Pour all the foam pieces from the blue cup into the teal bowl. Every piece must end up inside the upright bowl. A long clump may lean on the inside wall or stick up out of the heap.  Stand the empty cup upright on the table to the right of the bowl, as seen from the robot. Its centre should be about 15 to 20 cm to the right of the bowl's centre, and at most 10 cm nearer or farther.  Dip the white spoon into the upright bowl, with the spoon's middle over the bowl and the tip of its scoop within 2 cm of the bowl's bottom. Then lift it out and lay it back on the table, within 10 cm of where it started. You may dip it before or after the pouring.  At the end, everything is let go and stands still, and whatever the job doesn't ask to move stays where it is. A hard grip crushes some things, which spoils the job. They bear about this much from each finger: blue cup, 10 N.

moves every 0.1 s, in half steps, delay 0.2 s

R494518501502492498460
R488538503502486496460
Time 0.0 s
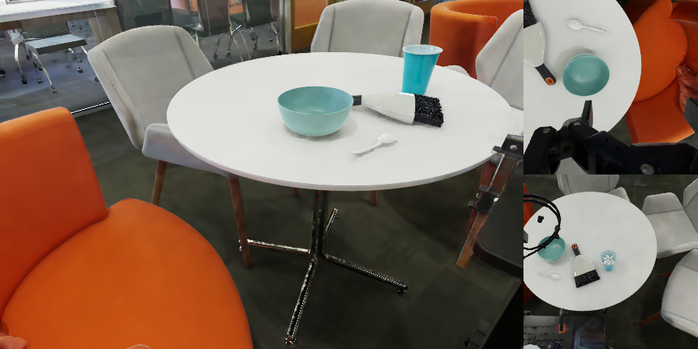C533 R573464396463593499443476422087e679405308

R477564504505474494460
R467582509507468493460
R465586512509466493461
R466590517509464493471
R466592519511462493480
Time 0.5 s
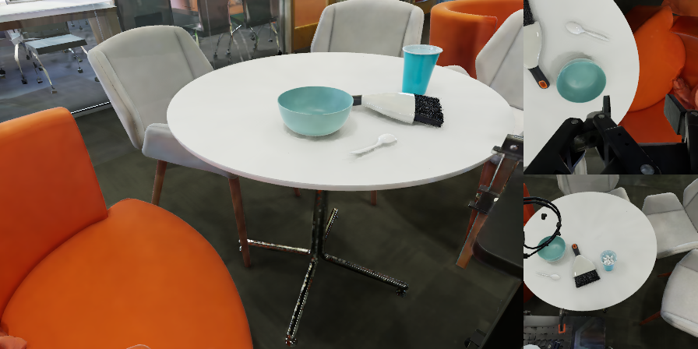C533 R570474394467594495452479415045e676402313

R470586519511464493490
R470588519511462493500
R470590517511462491500
R470588517511464493500
R470590517511462491500
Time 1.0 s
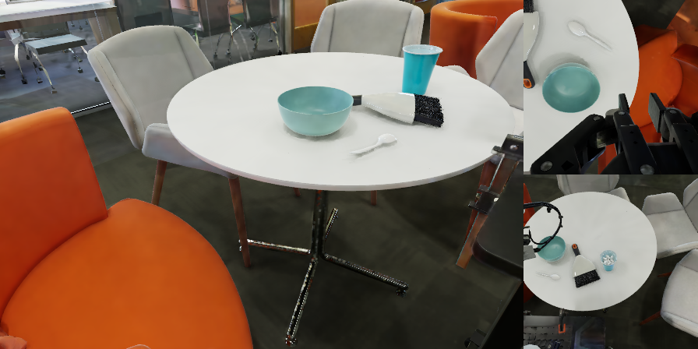C533 R565490395473596493471485405025e668395323

R470594519511462491500
R470588519509464493500
R470592519509462493500
R470594521509462493500
R470588521511464493500
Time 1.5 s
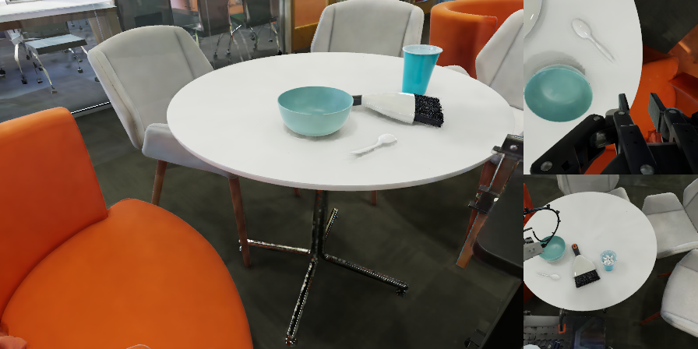C533 R560507396480598492492490401025e656390334

R468590521511464493500
R465590523509462493500
R465586523509464493500
R465590523509464493500
R463594524509464493500
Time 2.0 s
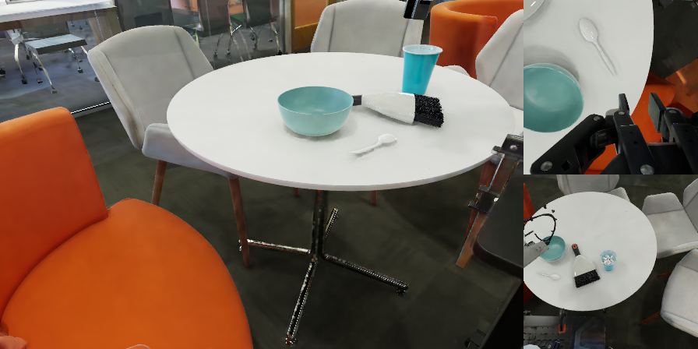C533 R557524396488599493515495401025e639389343

R465590523509466493500
R465594525509464493500
R467596525509464493500
R467592523509464493500
R466590519509468493500
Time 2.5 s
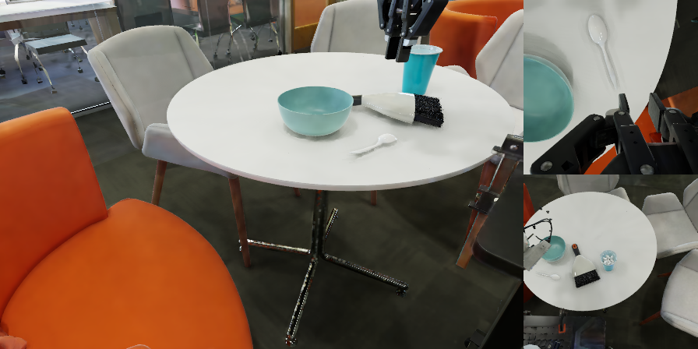C533 R553540398494600495536497407025e619392349

R466582517509470495500
R468572515506474497500
R472562515506480499500
R476548518506484501500
R480538518504488502500
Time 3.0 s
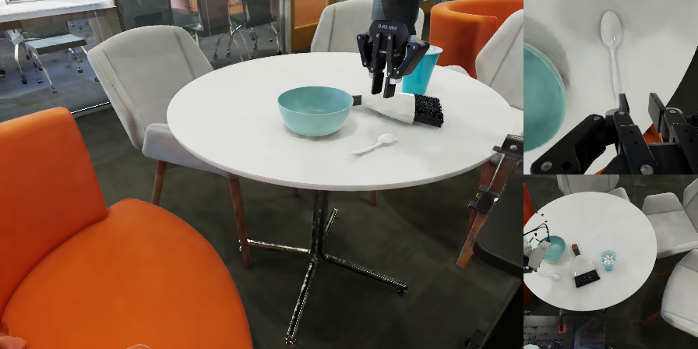C533 R550555398501600498552498414025e602398353

R482530516504492502500
R484524516502494504500
R484520514
R485520512
R485520512
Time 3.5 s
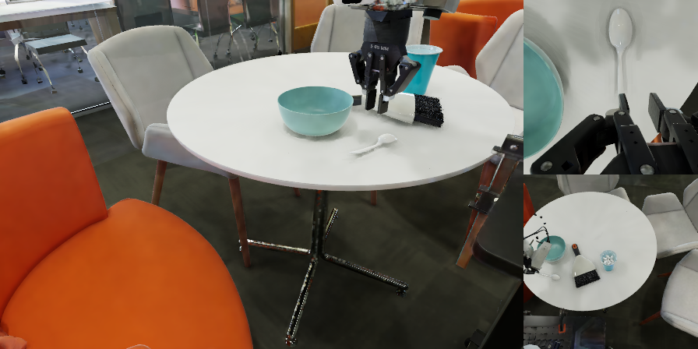C533 R549561399502600499556498417025e595402355

R485516510504498504500
R485512510
R487506511
R487502509
R487498509
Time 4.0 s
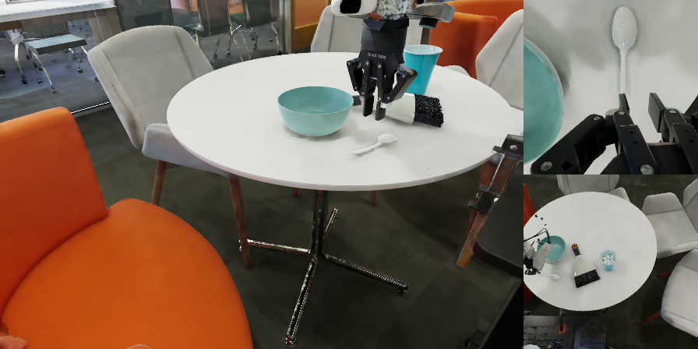C533 R548564399502600499557498418025e593404356

R487498509
R491498507
R495500506
R498500504
hold
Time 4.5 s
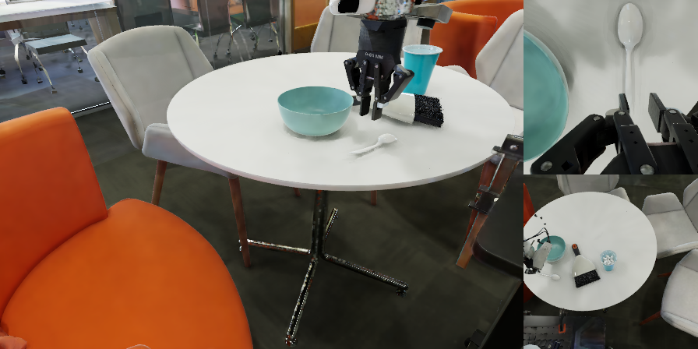C533 R547563400500600500557500418025e593404357

hold
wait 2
R495528493
R489558487
R489562487
R491580491
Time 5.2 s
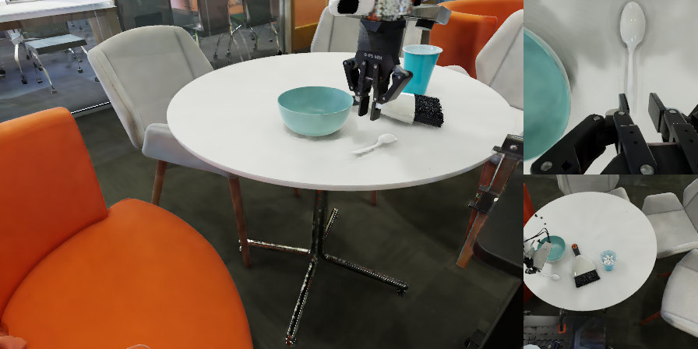C533 R546565400499600500557501418025e591406358

R492588495
R494574501
R496560504
R495546506
R493530505
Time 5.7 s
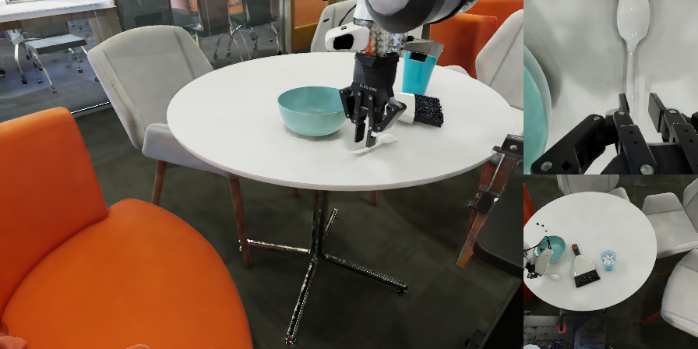C533 R545580398500600500557500418025e583415363

R494520503
R496512502
R496506502
hold
hold
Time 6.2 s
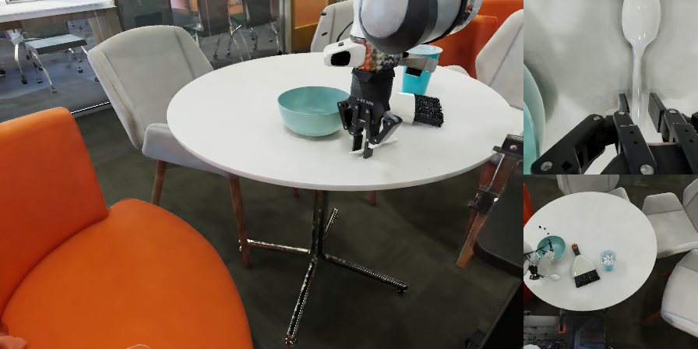C533 R545583398500600500557500418025e581419365

R500504500500500500474
R500502500500500500474
R500500500500500498478
R502494498500500498487e503494494
R502494498500500498492
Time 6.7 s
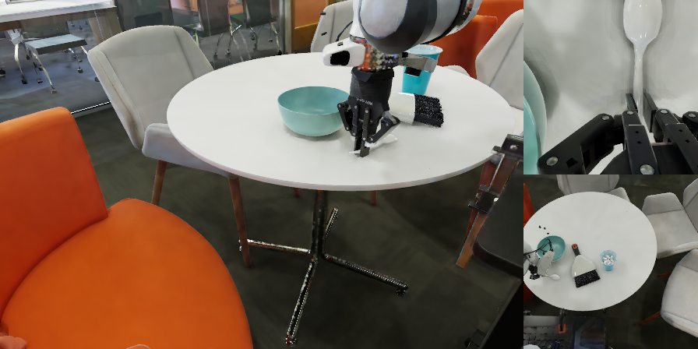C533 R544583398500600500557500418008e581419365

R504494498500500498492
R504494498500500498492
R504494498
R504494498
R504494498
R504494498
R504472498
R504450498
R502422504
R499402506
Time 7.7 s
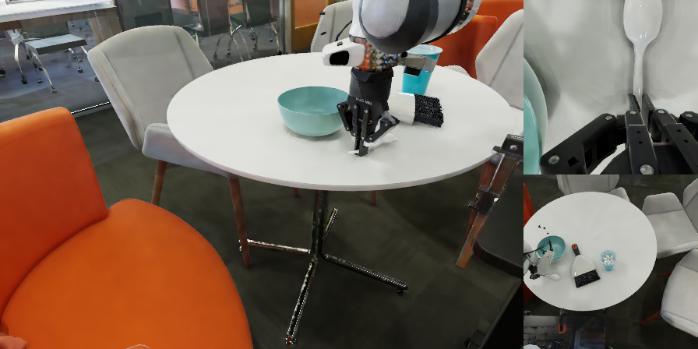C533 R544582399500600501557501418008e582417364

R502418500
R507442495
R513468487
R517486488
R515492490
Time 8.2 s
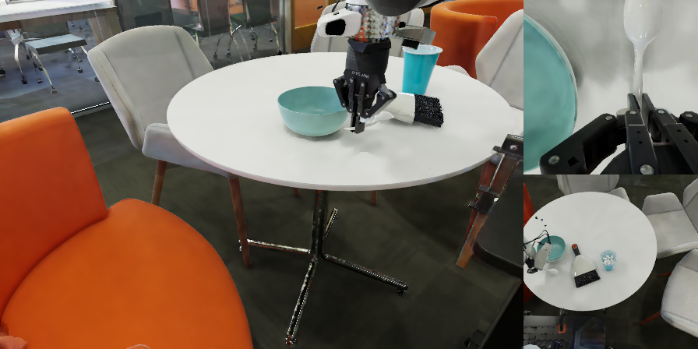C533 R542571401499600501557502418008e586411360

R513492491
R507490493
R503490494
R500492496
R500496498
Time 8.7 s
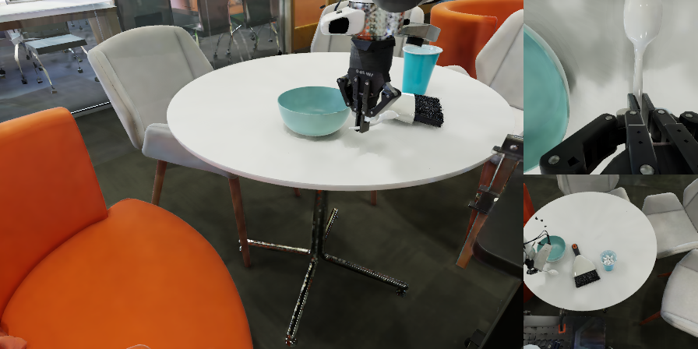C533 R544570400501600500557500418008e587410359

hold
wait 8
R491486507498500504492
R482468514495500508492
R465438525486500521492
R451412531476500534492
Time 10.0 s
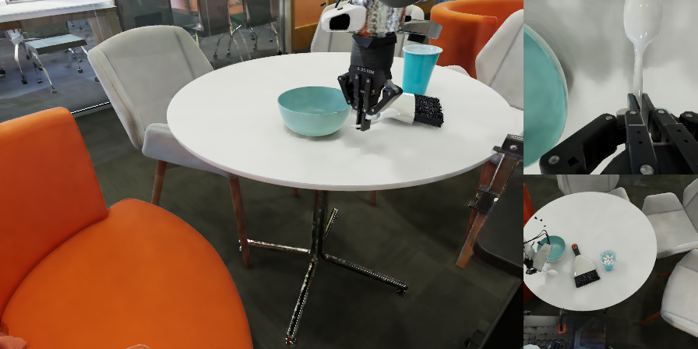C533 R544569400500600500557500418008e590408360

R440394538469500543492
R437386546467498549492
R429392549469498551492
R419400546469498551492
R411422545471498549492
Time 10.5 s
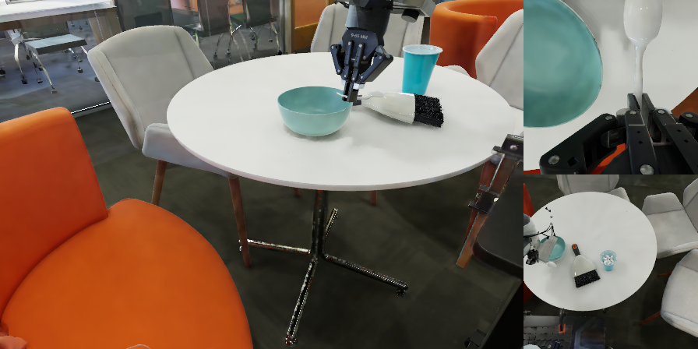C533 R535553407479596484556498417008e602403366

R405440546471496547492
R417460540478498540492
R413492545476498540492
R406516549476500542492
R417526542478500536492
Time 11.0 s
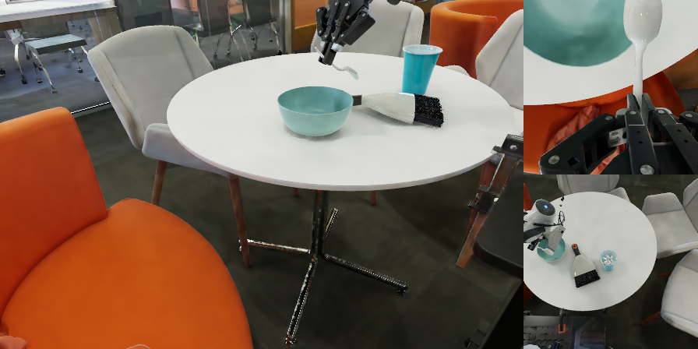C533 R524540414457585469557498418008e608404373

R425552540480500534492
R436566536485500531492
R441570530487502529492
R449552523490502523492
R458544518494502517492
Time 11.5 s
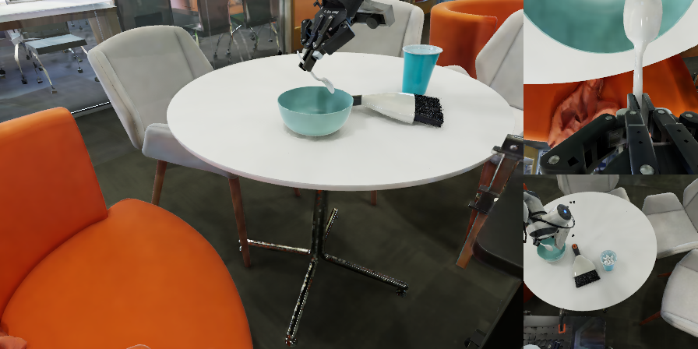C533 R516548419446574460558498418008e606413384

R464536514497502514492
R467530513499504514492
R471528511499504512492
R475526511499504512492
R477520512501504510492
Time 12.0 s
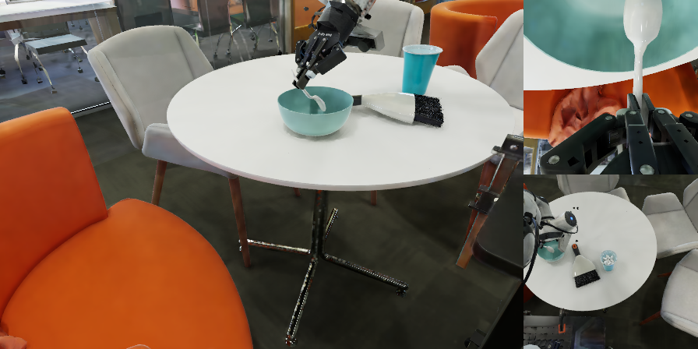C533 R514555420444571457558497419008e603420391

R476520514501504510492
R476520514501504510492
R476522514501504510492
R479524512501506510492
R479520512501506510492
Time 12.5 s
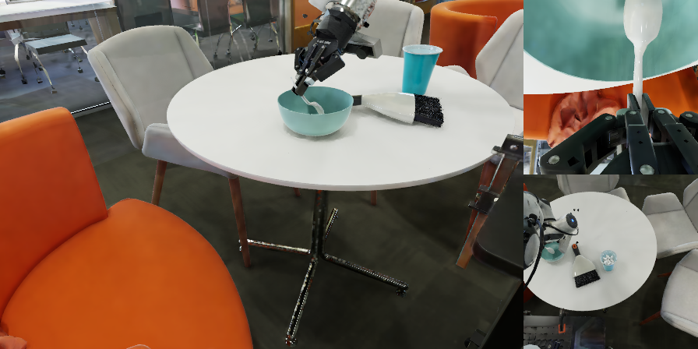C533 R513558420444570456559497419008e603423392

R478514514501506510492
R478508514503506508492
R478506514503506508492
R478504514503506508492
R478504514503506508492
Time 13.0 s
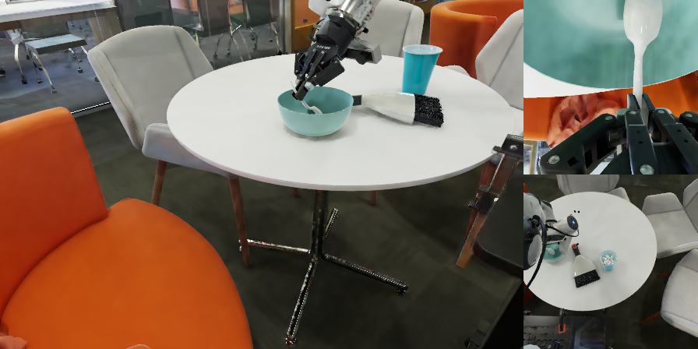C533 R513560420443569456559497419008e602425394

R483506512503504506492
R489508509
R495506506
R498504502
hold
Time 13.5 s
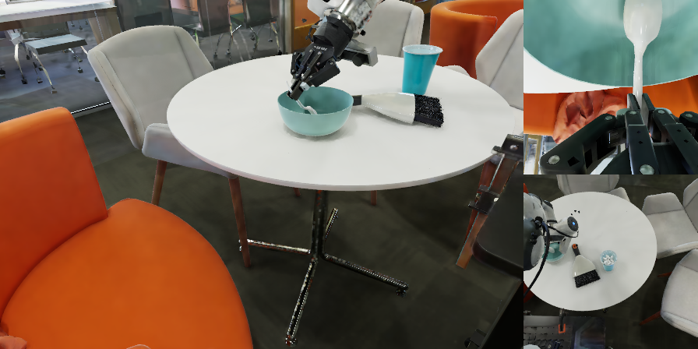C533 R511561422440568458557500418008e602426394

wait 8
R504478498502500496492
R506458499503502492492
R515424492510504479492
R528396481518508466492
R557394458523508452492
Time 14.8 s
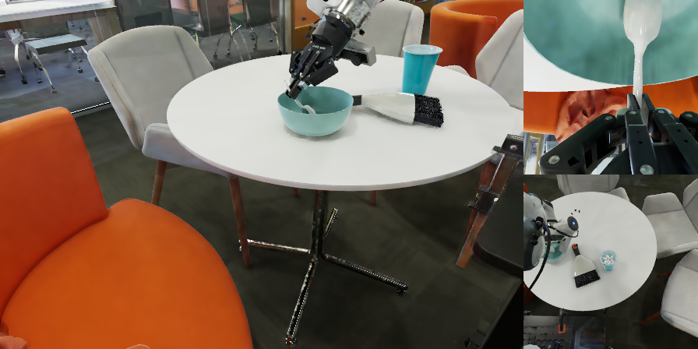C533 R510558423439569460556501417008e602422391

R581400438528508447492
R602438428528508449492
R614474425525510452492
R607500439520510460492
R602526446518510462492
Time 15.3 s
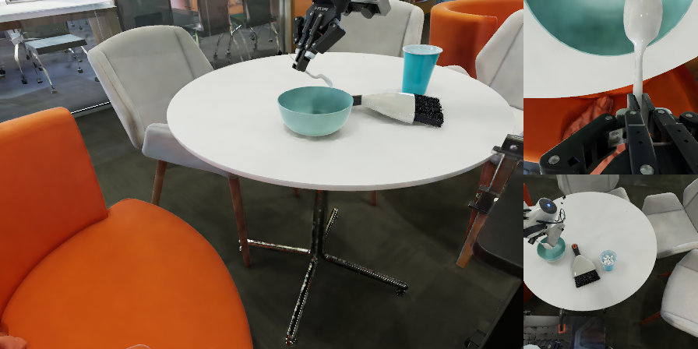C533 R517544415458587474552500415008e603408375

R593542453518510462492
R581544460518508464492
R572552461520508464492
R566558465520508464492
R555556470519508468492
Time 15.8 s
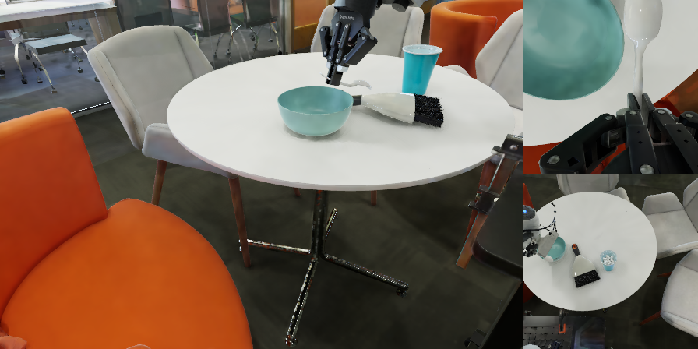C533 R531552407478597486548498412008e602403366

R551568475517508472492
R546580479517508474492
R544584484515508475492
R535586492512506481492
R526580497509504487492
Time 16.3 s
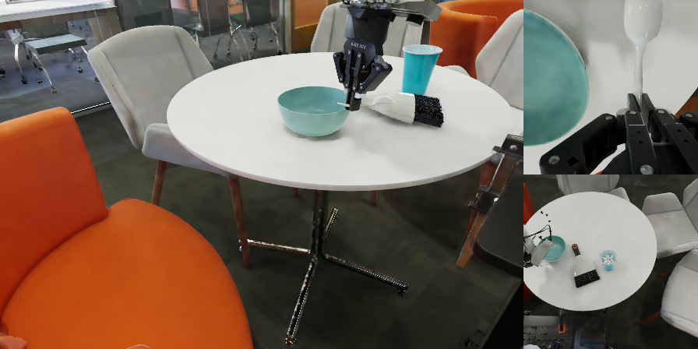C533 R540563400494600496544499410008e594405361

R520572504507502491492
R515562508505502494492
R507542509
R501536508
R495532506
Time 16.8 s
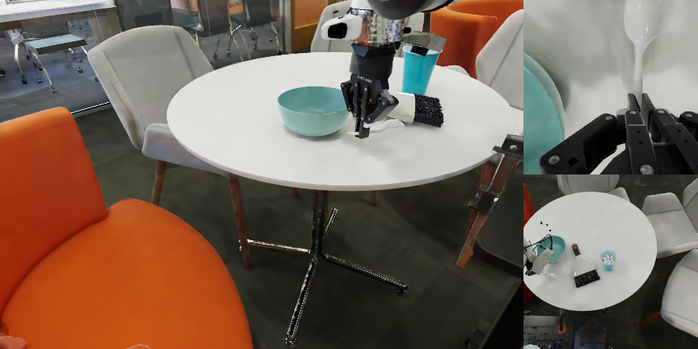C533 R544575399499600500543500410008e586412362

R495530506
R495528506
R497528506
R497528506
R498526504
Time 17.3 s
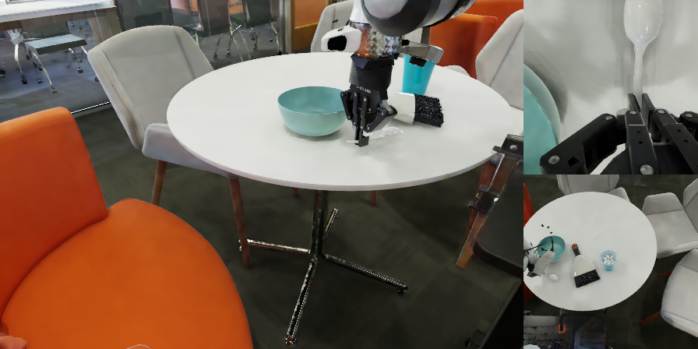C533 R544579399500600500543500410008e583415364

R498524504
R496522504
R496516504500502500523
R496512504500502500523
R498510504500502500521
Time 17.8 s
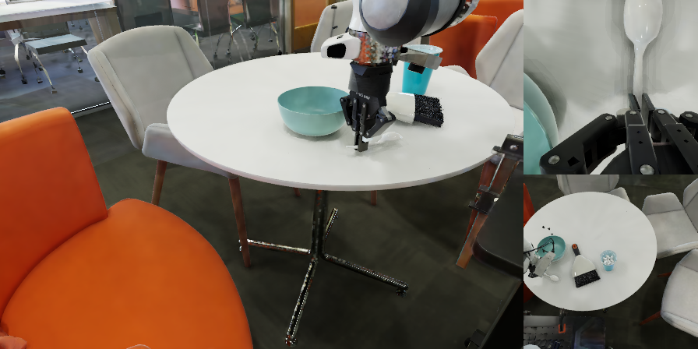C533 R544581399500600500543500410009e582417365

R498510504498502500512
R498508504
R498508502
R500506502
hold
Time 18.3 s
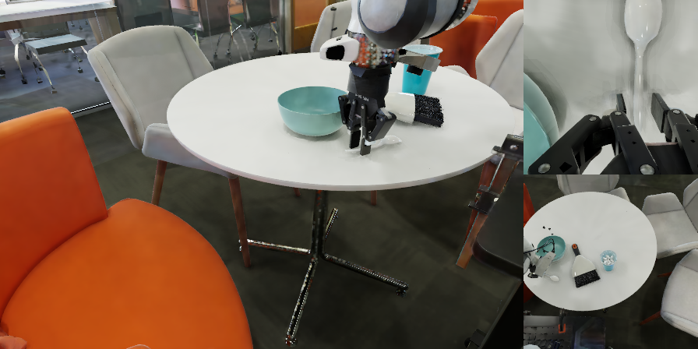C533 R544582400500600500542500409030e582418366

hold
hold
hold
hold
hold
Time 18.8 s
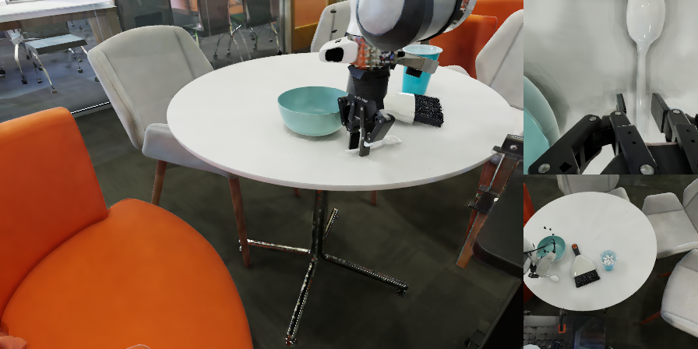C533 R543583400500600500542500409030e582419367

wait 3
R502484498
R502468498
R504442500503512494500
R508418501503522490500
R514402503506534485500
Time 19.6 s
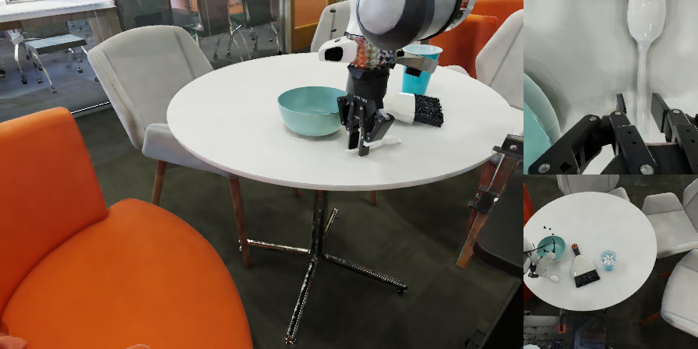C533 R543581400500600500541500409030e582417364

R518396502506542483500
R530398505504548480540
R537406510504550480540
R546414519502552480540
R550422525500552480540
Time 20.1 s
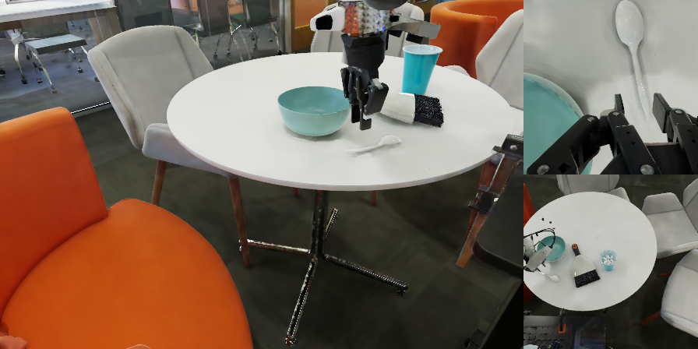C533 R545566404511599502516500401043e585409354

R549428531500554480535
R546432537498552480527
R544438539498552480517
R544442541496552479508
R544448543494552481500
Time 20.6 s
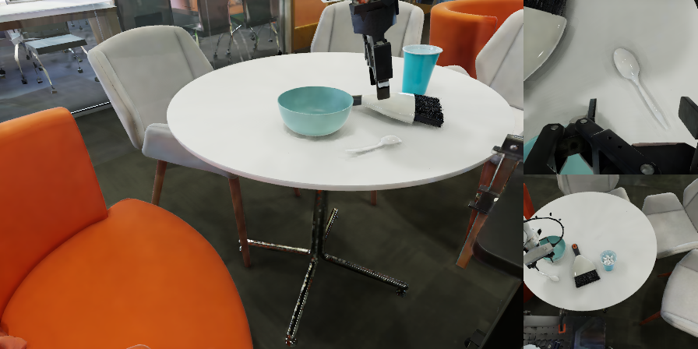C533 R555555411524597495482500402087e590405351

R544450545494552481500
R545458549492552481500
R545464553490552481500
R543470555488552483500e483528545
R538476556488554485500e479534550
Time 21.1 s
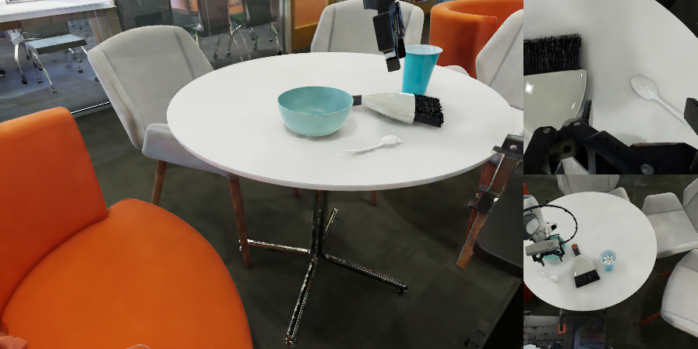C533 R566546419533593482451500413087e591405355

R537480554485554486500
R533484554485554486500
R529486551485550488500
R519490546485544490500
R512494539487538493500
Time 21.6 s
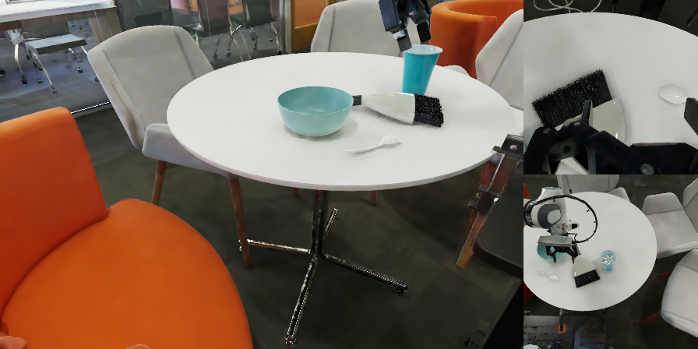C533 R578541430533587463425501434087e590409364

R497498526490526497500
R492500521492522499500
R488498515494518499500
R488496515494518499500
R488496515494516501500
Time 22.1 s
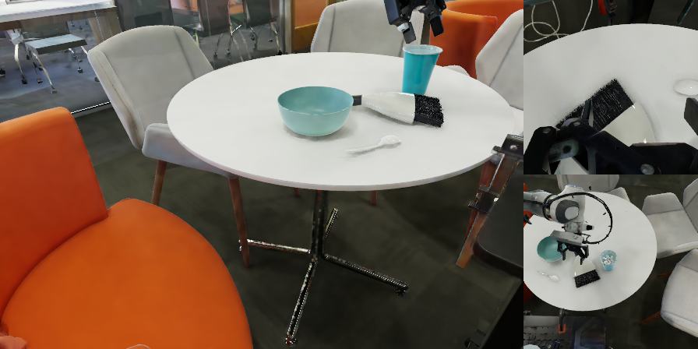C533 R583540435530583453414501448087e589415372

R490496515494516501500
R490496515494516501500
R490498515494516501500
R487498513496512504500
R481500508496508504500
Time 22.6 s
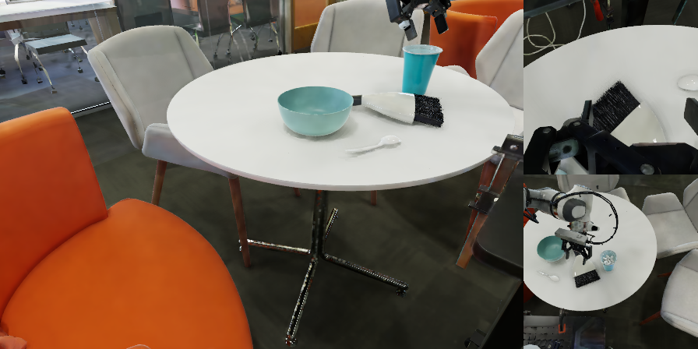C533 R586539438527581448410502456087e589417375

R477500504498506504500
R476500499498504504500
R474500499498504504500
R476498499497504506500
R480498500
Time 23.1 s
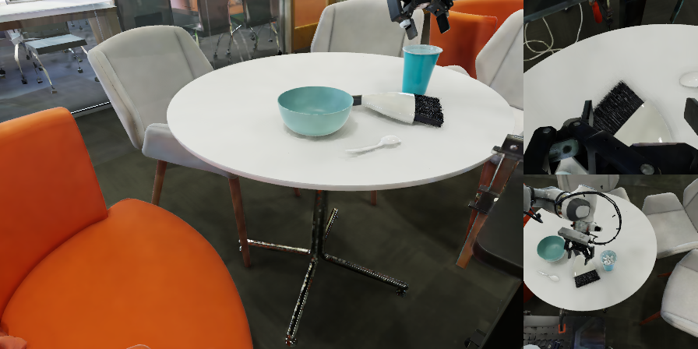C533 R586539439526580446409502459087e589419377

R490500501
R496500500
hold
hold
hold
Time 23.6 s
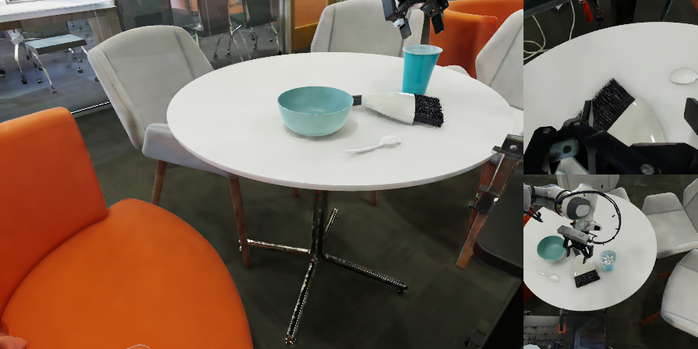C533 R584539439523580445408500461087e588420377

R518496516494514499500
R535494534488530497500
R551492554485544494500
R559496567483552494500
R559500571481554494500
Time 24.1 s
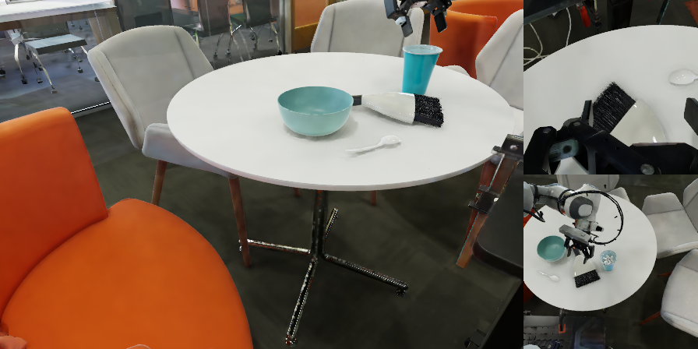C533 R586537441519578440405499469087e589423381

R555502572479554494500
R549504571478554496500
R547506571478554496500
R545508571478554498500
R547510571478554500500
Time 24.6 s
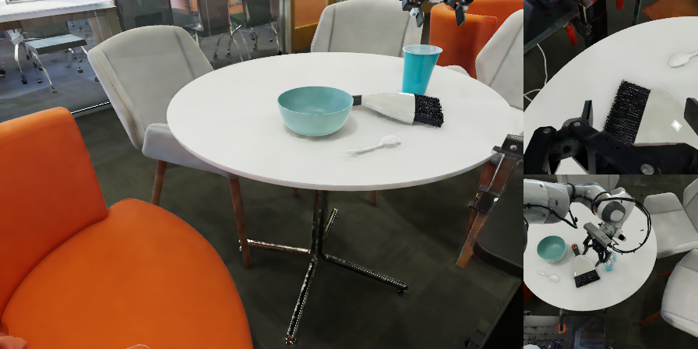C533 R598536452497569428400498503087e598434397

R547510573478554502500
R549512573477554504500
R548512575477554504500
R548514575477554506500
R548518575479554506500
